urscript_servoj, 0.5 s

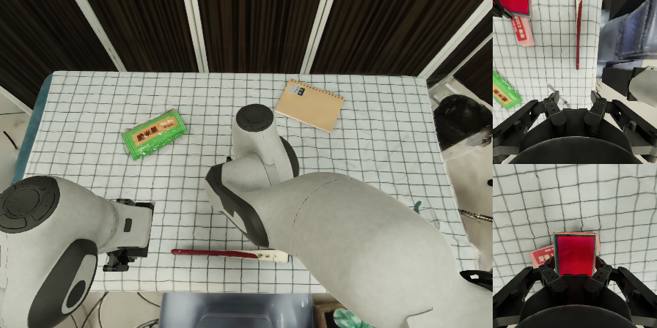R joints 20 25 2 -119 -2 145 -16, 545 -34 70, 0 -1 -100, -10 -100 1, 82. L joints -11 -30 7 -162 5 132 36, 341 222 204, -1 0 -100, -100 -2 1, 68. Camera 278 -23 834, 37 1 -93, 4 -100 1
servoj([0.3419, 0.4417, 0.0354, -2.0841, -0.0364, 2.5273, -0.2820]) # right
rq_move(10) # right
servoj([-0.1902, -0.5215, 0.1186, -2.8267, 0.0789, 2.3027, 0.6247]) # left
rq_move(52) # left

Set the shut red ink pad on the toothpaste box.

servoj([0.3534, 0.5108, 0.0542, -1.9891, -0.0481, 2.4999, -0.3125]) # right
rq_move(129) # right
rq_move(50) # left
